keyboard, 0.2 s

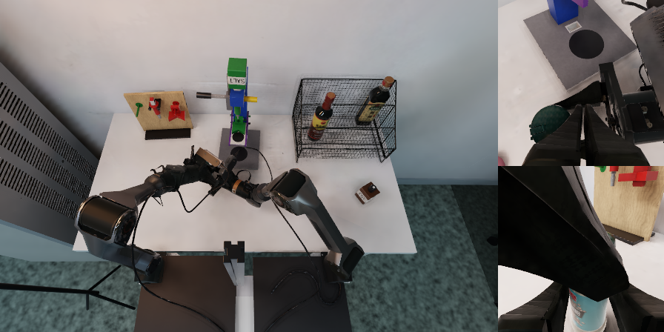R -145 913 444, -85 17 50, 51 -1 86, 37. L -119 870 431, 40 76 50, 79 -1 -62, 0. Camera 965, 2 89 46, 100 -2 0

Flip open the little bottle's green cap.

R> x16 L> r6
